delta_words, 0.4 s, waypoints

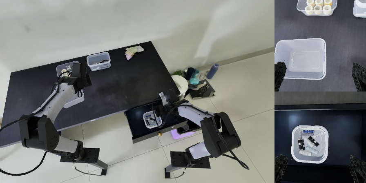R 151 866 403, -24 91 35, 94 13 31, 90. L -368 711 511, -43 72 55, 87 17 47, 93. Camera 900, -1 85 53, 100 1 0

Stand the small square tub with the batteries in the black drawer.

R right 5 up 14 near 11 tipnear 3 tipright 1 open 4 L right 0 open 1
